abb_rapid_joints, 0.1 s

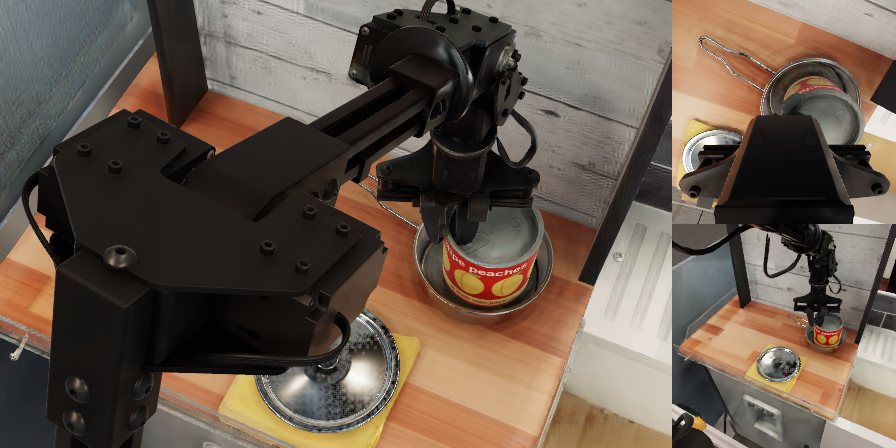R joints -4 25 5 -1 59 -26, 352 -23 68, 2 -1 -100, 39 -92 2, 7. Camera 1 -121 621, 48 25 -84, 46 -89 0
MoveAbsJ [-4.3,25.2,5.4,-1.0,58.8,-25.9], vmax, fine, tool0;
g_MoveTo 7.3;

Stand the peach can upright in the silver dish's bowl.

MoveAbsJ [-4.3,25.3,5.8,-1.1,58.2,-26.0], vmax, fine, tool0;
g_MoveTo 31.9;
